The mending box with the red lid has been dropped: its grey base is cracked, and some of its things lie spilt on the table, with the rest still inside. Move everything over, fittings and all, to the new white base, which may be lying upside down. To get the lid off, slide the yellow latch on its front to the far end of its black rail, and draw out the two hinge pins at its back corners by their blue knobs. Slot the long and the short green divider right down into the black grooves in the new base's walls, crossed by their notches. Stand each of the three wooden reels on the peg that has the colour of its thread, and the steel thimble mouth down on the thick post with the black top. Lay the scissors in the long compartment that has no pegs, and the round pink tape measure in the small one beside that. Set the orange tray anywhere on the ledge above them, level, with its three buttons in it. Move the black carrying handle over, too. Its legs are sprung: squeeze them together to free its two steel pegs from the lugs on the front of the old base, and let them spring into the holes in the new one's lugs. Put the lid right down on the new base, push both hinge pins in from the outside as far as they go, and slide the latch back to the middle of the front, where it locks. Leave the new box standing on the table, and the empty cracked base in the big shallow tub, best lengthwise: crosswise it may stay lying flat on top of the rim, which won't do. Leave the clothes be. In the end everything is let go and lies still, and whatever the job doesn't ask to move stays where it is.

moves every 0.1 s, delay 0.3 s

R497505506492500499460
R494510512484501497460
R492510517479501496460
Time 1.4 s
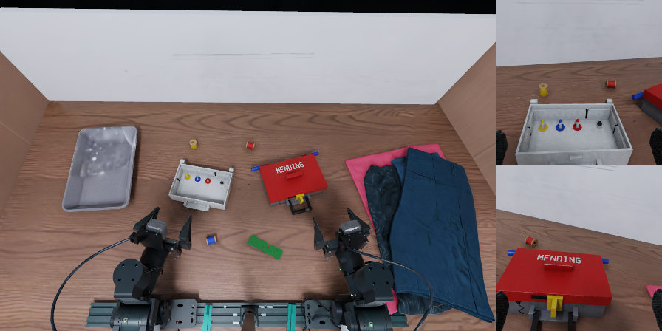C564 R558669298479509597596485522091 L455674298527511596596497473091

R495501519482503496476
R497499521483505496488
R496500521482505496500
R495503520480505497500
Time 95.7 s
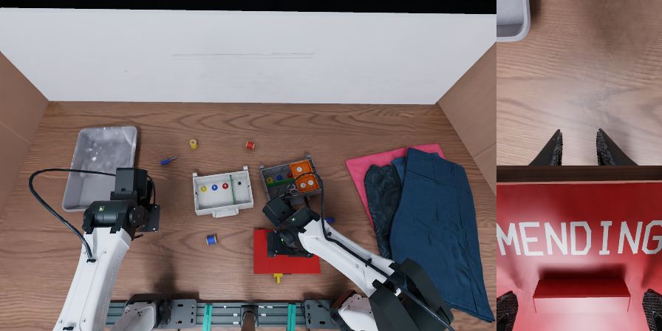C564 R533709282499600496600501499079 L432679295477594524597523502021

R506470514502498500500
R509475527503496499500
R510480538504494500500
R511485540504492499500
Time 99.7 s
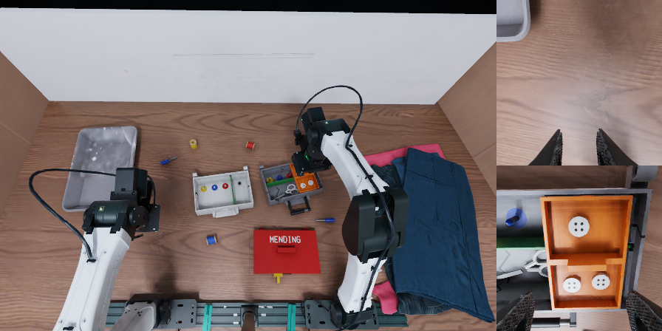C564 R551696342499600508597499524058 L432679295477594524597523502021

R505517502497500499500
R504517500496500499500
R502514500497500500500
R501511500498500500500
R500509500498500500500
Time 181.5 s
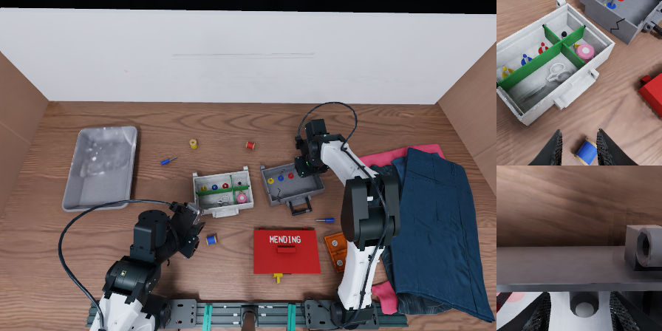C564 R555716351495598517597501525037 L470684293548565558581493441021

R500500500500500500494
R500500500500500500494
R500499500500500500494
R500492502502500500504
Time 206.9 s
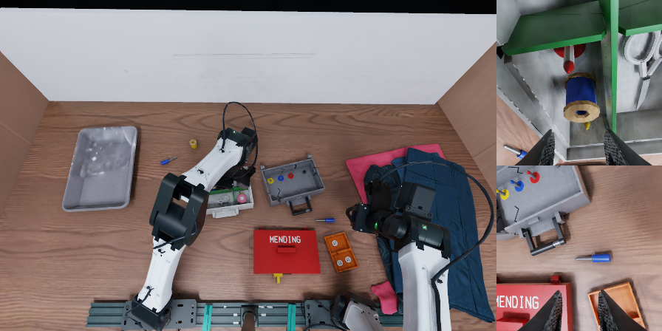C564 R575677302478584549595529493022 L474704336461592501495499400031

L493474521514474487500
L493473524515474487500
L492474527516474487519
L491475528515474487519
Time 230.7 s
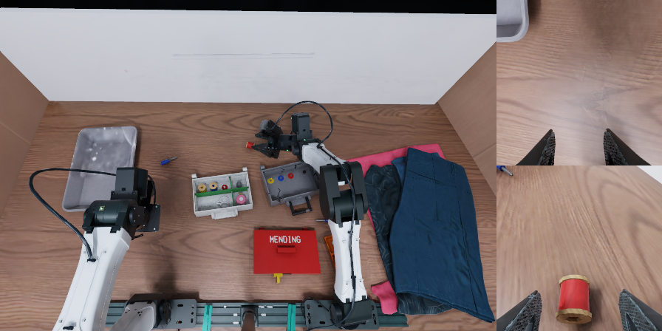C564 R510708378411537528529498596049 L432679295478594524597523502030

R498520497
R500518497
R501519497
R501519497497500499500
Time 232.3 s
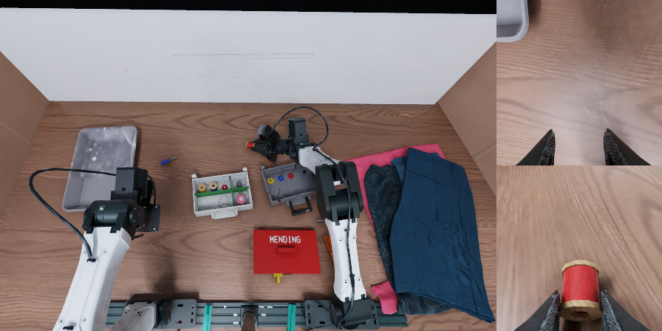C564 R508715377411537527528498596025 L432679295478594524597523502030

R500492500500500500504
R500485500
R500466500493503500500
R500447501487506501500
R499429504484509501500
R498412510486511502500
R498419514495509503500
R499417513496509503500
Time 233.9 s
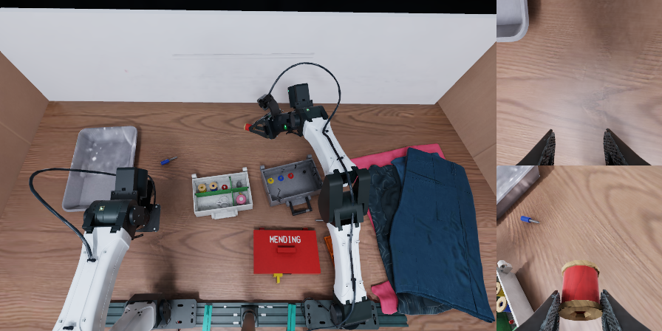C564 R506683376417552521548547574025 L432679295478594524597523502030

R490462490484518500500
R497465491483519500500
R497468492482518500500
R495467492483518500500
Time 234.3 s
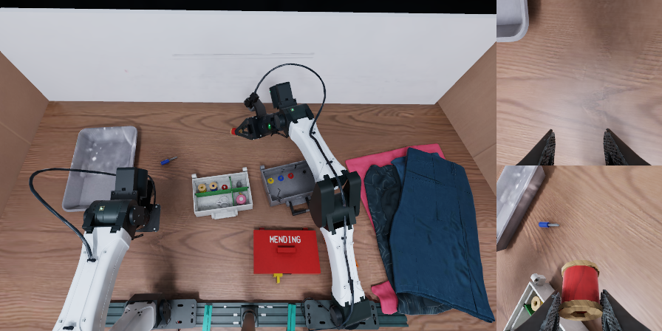C564 R495681371420558517556561556025 L432679295478594524597523502030

R493465493485517501500
R493472492484517500500
R494475491483517500500
R494478493483518500500
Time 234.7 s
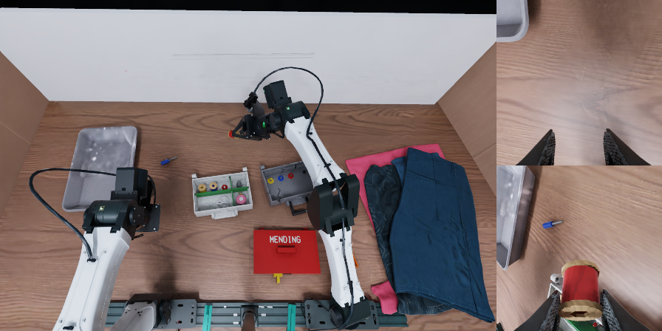C564 R494679367425564516565569530025 L432679295478594524597523502030

R494485492482518499500
R494491492481519498500
R494495492481520497500
R495497491482520496500
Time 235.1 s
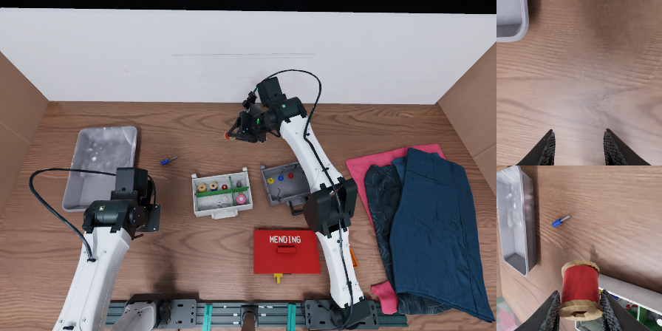C564 R491674362429569514570572503025 L432679295478594524597523502030

R496496491482521496500
R497494491483521496500
R497494491483521496500
R498495491484521496500
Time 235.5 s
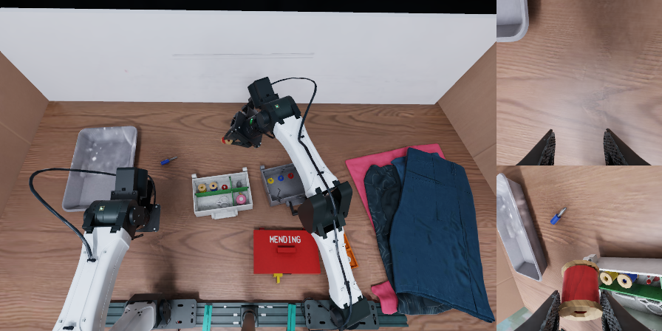C564 R489675359434574512571567479025 L432679295478594524597523502030

R497495491484521497500
R498495488484522497500
R498494486484522496500
R499493480486519496500
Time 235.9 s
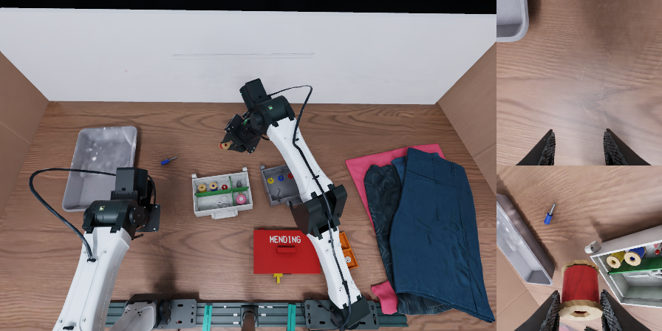C564 R487675354439579509568557454025 L432679295478594524597523502030

R500486478491517496500
R501482477494515497500
R502475477496515497500
R503485480495517497500
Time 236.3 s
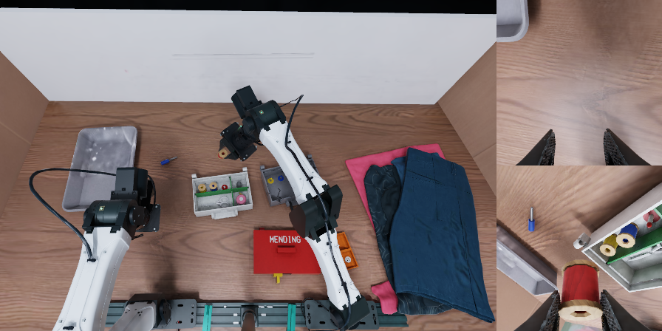C564 R485682347447585502560540431025 L432679295478594524597523502030

R503499483493520496500
R504514488491522494500
R505521492489524493500
R506522498490524493500
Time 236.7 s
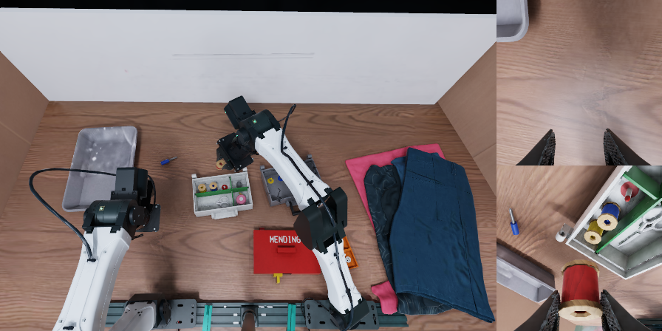C564 R484683340450587501553532422025 L432679295478594524597523502030

R505520501492522494500
R505519502493518495500
R504521502494514496500
R504522502494511496500
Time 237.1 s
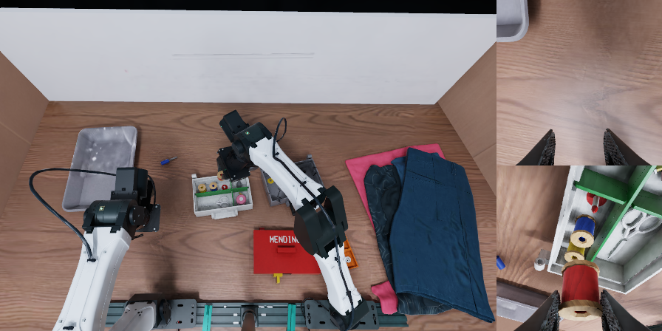C564 R485694336457591500536517408025 L432679295478594524597523502030

R504522501495509496500
R503518501496507496500
R503513501497506497500
R502511501498505497500
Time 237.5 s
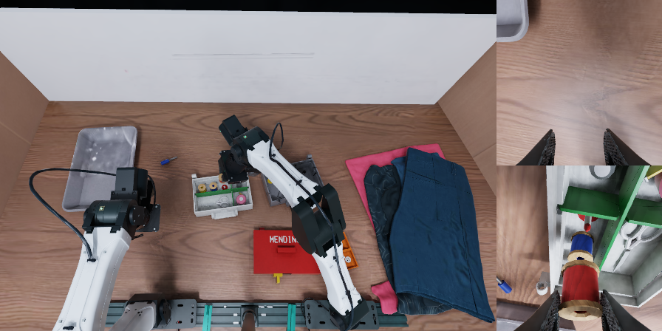C564 R486700336460592498526510404025 L432679295478594524597523502030

R502510501499504498500
R502510501499504498500
R503511501498504497500
R503509501498503497500
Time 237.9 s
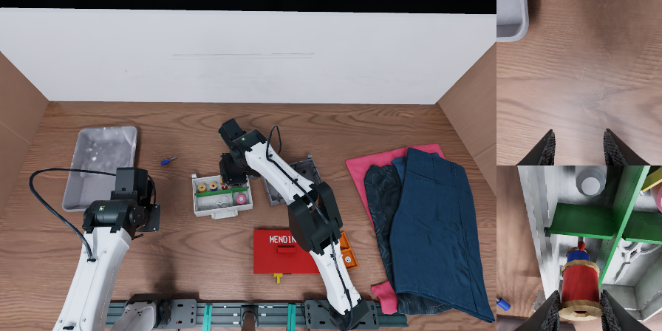C564 R486703336462592497523507403025 L432679295478594524597523502030

R503506501499502498500
R502501502
R502498502
R502497502
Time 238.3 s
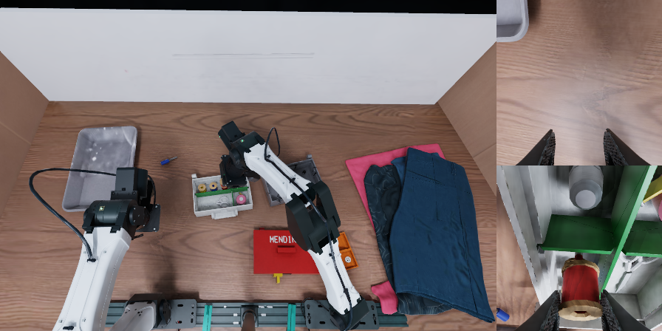C564 R486707336463593496521504402025 L432679295478594524597523502030

R502498502
R501497502
R501497502
R501497502
R500497501
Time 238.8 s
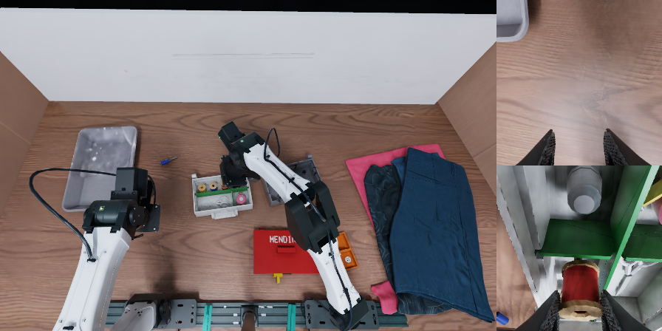C564 R486707336463593496520504402025 L432679295478594524597523502030

R500497502
R500497501
R499497501
R500497501
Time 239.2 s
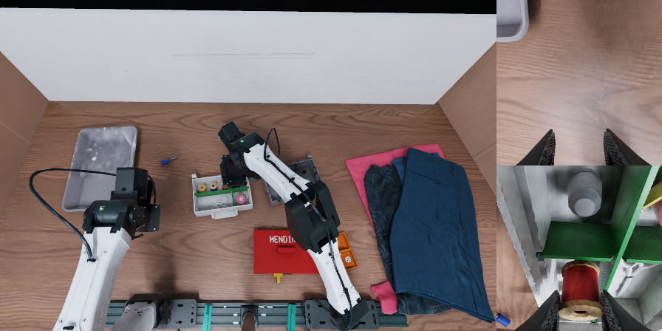C564 R486707336464593496520504402025 L432679295478594524597523502030

R499496501
R498496501
R498496501
R498499499
R499499499
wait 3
R499500498
R500500497
R500500497
R501501497
R502504497498500499500
R502507497
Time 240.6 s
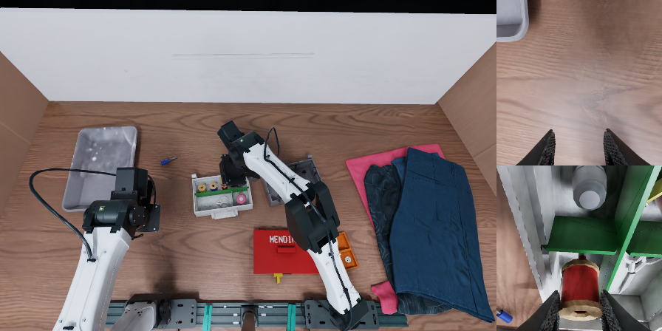C564 R486707336463593497520504402025 L432679295478594524597523502030

R501510498498500499500
R501513498498500498500
R501515497497500498500
R501517497497500498500
R501520498497500498500
R502522498496500498500
R501522498496500498500
R501519498497500498500
R501515499
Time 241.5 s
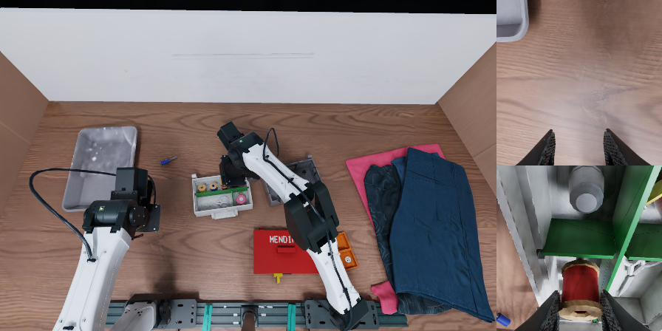C564 R486708336464593496520503402025 L432679295478594524597523502030

R501515498
R501515498
R501515498
R501514498
R501509498
R501502499
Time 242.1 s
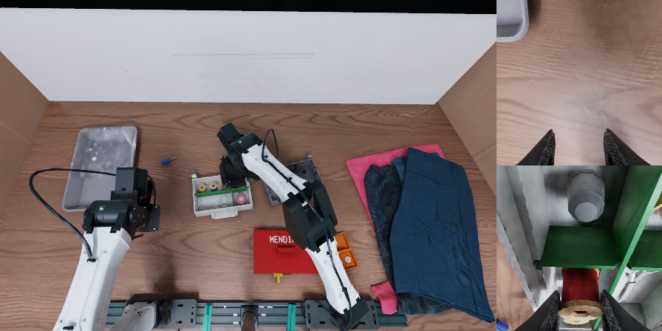C564 R486710336465594495520502402025 L432679295478594524597523502030

hold
hold
R500499500500500500514
R500500500500500500505
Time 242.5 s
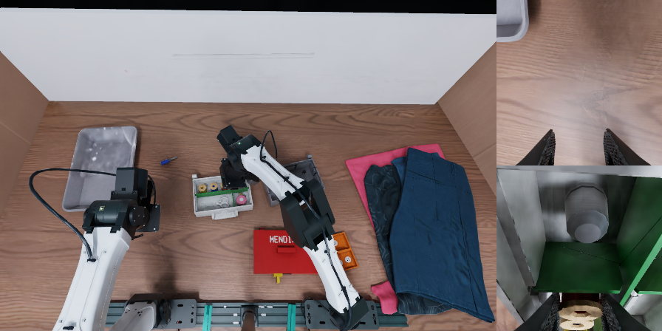C564 R486713335466594494520500402025 L432679295478594524597523502030

R500500500
hold
hold
hold
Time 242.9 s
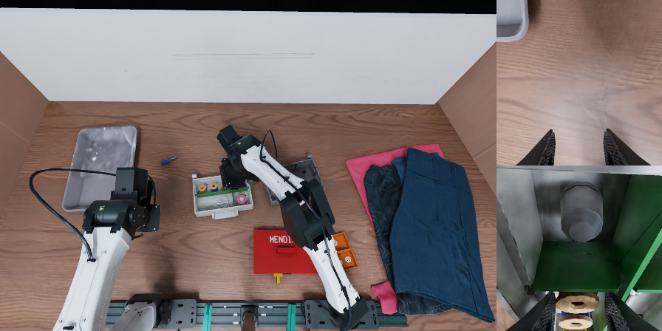C564 R486713335466594493519500402030 L432679295478594524597523502030

hold
R501493501501499501500
R501486502503499502500
R501479503504499503500
R502472504505500503500
R503465504505500504500
R503458505506500504500
R510452501510493503500
R517448498514487501500
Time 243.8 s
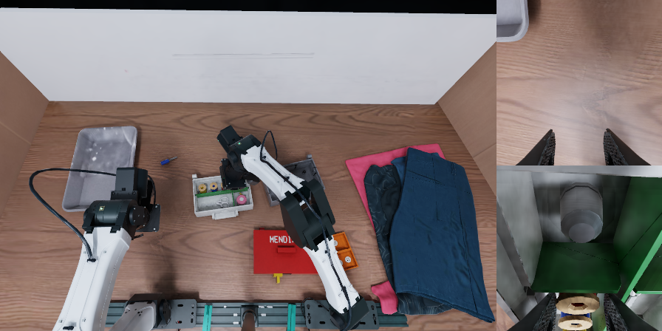C564 R486712335466594494519501402030 L432679295478594524597523502030

R523452496518482499500
R527459497520480498500
R531470497520478497500
R532476499521478497500
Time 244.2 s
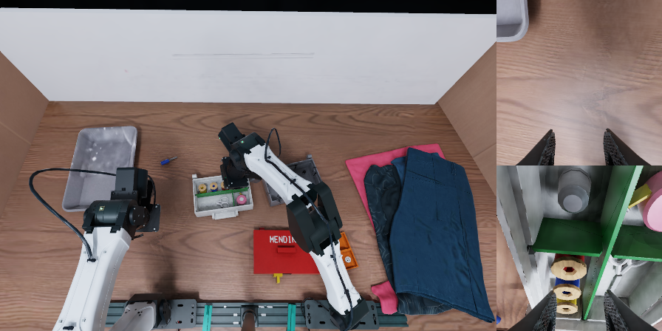C564 R489703333466594497528507404030 L432679295478594524597523502030

R536479498521477496500
R538479496522476495500
R540479495522476494540
R541480495522476493540
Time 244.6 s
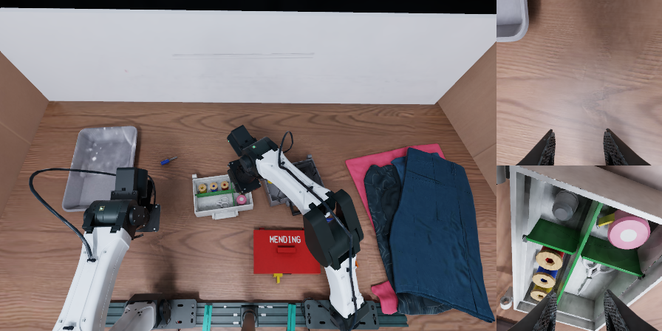C564 R498700329469595504547519414030 L432679295478594524597523502030

R542481495521476493532
R542483495521476492514
R542483494520475491506
R541484493520475490500
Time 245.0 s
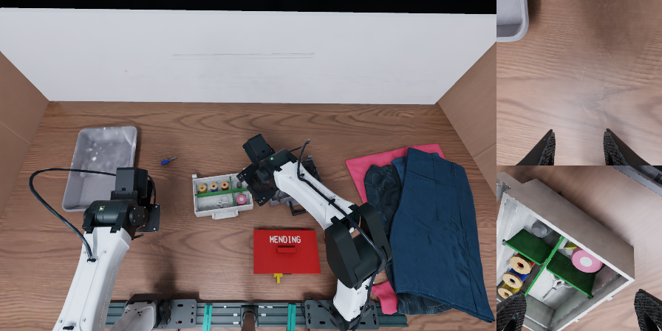C564 R508699325472595512564528429072 L432679295478594524597523502030

R541485494520475490500
R541485494520475489500
R541486493519475488500
R541487493519475488500
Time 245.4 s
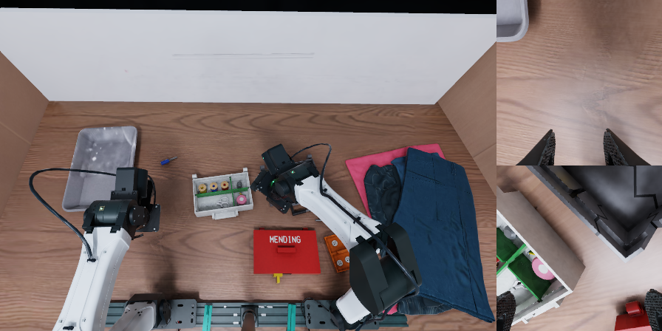C564 R520698321476595521580532450082 L432679295478594524597523502030

R539488494518476487500
R537490494517476486500
R533492496517476485500
R530494496517476485500
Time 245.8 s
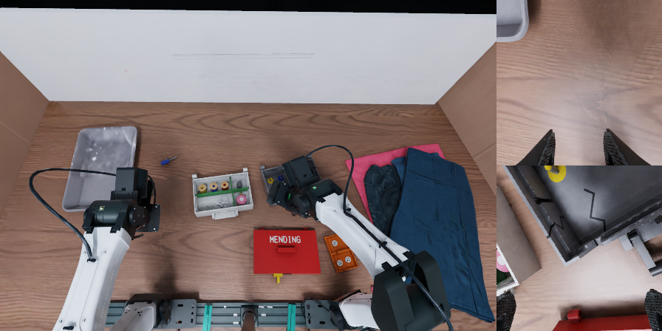C564 R532697316479593530592529473082 L432679295478594524597523502030

R529499497516476484500
R527503498514477485500
R521502500511482487500
R514503502508487490500
